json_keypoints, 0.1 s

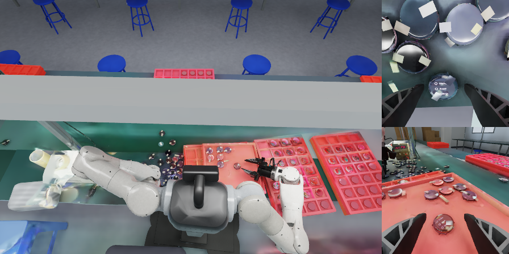R 268 -282 130, 39 84 -38, 91 -42 0, 57. L 107 241 20, -14 0 -99, -1 -100 0, 62. Camera -160 24 1283, 51 2 -86, 3 -100 0
{"right": {"points": [221.9, -383.0, 175.3, 233.5, -265.8, 130.3, 303.5, -298.2, 130.0]}, "left": {"points": [123.5, 240.7, 139.1, 106.5, 199.6, 20.3, 107.4, 281.5, 20.1]}}

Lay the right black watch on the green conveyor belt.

{"right": {"points": [214.3, -397.7, 193.2, 224.8, -281.1, 146.5, 295.3, -313.3, 146.3]}, "left": {"points": [123.5, 242.7, 134.0, 106.7, 220.6, 15.2, 106.9, 264.7, 15.2]}}
